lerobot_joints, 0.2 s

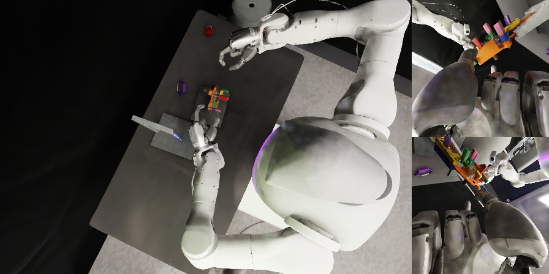R joints 96 -84 -24 101 -62 -4 26, 431 -253 240, 11 81 -58, -99 12 -3, 21, tips -51 -72 198, -47 -99 197, -29 -70 100, -9 -76 95, 8 -85 85. L joints 82 -33 -34 95 -25 -44 32, 417 -73 173, -3 -98 -20, 100 -2 -5, 54, tips -52 65 197, -50 129 197, -23 78 97, -4 79 90, 17 85 83. Camera 347 107 1089, 4 -9 -100, -90 -44 0
{"right_j1.pos": 95.5, "right_j2.pos": -84.4, "right_j3.pos": -23.7, "right_j4.pos": 101.3, "right_j5.pos": -61.8, "right_j6.pos": -4.2, "right_j7.pos": 25.7, "right_grip.pos": 22, "right_thumb_x.pos": -50.6, "right_thumb_y.pos": -72.0, "right_thumb_z.pos": 198.0, "right_index_x.pos": -47.4, "right_index_y.pos": -98.5, "right_index_z.pos": 196.7, "right_middle_x.pos": -29.2, "right_middle_y.pos": -70.3, "right_middle_z.pos": 100.1, "right_ring_x.pos": -9.1, "right_ring_y.pos": -75.6, "right_ring_z.pos": 95.2, "right_little_x.pos": 8.5, "right_little_y.pos": -85.0, "right_little_z.pos": 84.8, "left_j1.pos": 81.7, "left_j2.pos": -32.5, "left_j3.pos": -34.1, "left_j4.pos": 94.5, "left_j5.pos": -24.6, "left_j6.pos": -43.7, "left_j7.pos": 32.3, "left_grip.pos": 55, "left_thumb_x.pos": -52.0, "left_thumb_y.pos": 65.5, "left_thumb_z.pos": 197.2, "left_index_x.pos": -50.0, "left_index_y.pos": 129.3, "left_index_z.pos": 197.1, "left_middle_x.pos": -23.4, "left_middle_y.pos": 77.7, "left_middle_z.pos": 97.2, "left_ring_x.pos": -3.7, "left_ring_y.pos": 78.7, "left_ring_z.pos": 90.5, "left_little_x.pos": 16.5, "left_little_y.pos": 85.3, "left_little_z.pos": 83.2}

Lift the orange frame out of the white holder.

{"right_j1.pos": 95.5, "right_j2.pos": -84.4, "right_j3.pos": -23.7, "right_j4.pos": 101.3, "right_j5.pos": -61.8, "right_j6.pos": -4.2, "right_j7.pos": 25.7, "right_grip.pos": 24, "right_thumb_x.pos": -50.6, "right_thumb_y.pos": -72.0, "right_thumb_z.pos": 197.9, "right_index_x.pos": -47.0, "right_index_y.pos": -97.6, "right_index_z.pos": 196.3, "right_middle_x.pos": -29.2, "right_middle_y.pos": -70.3, "right_middle_z.pos": 100.1, "right_ring_x.pos": -9.1, "right_ring_y.pos": -75.6, "right_ring_z.pos": 95.2, "right_little_x.pos": 8.4, "right_little_y.pos": -85.1, "right_little_z.pos": 84.8, "left_j1.pos": 79.5, "left_j2.pos": -32.9, "left_j3.pos": -31.4, "left_j4.pos": 94.0, "left_j5.pos": -30.0, "left_j6.pos": -43.9, "left_j7.pos": 29.9, "left_grip.pos": 57, "left_thumb_x.pos": -51.9, "left_thumb_y.pos": 65.5, "left_thumb_z.pos": 197.2, "left_index_x.pos": -49.9, "left_index_y.pos": 129.2, "left_index_z.pos": 197.1, "left_middle_x.pos": -23.5, "left_middle_y.pos": 77.7, "left_middle_z.pos": 97.1, "left_ring_x.pos": -3.7, "left_ring_y.pos": 78.7, "left_ring_z.pos": 90.5, "left_little_x.pos": 16.5, "left_little_y.pos": 85.3, "left_little_z.pos": 83.2}
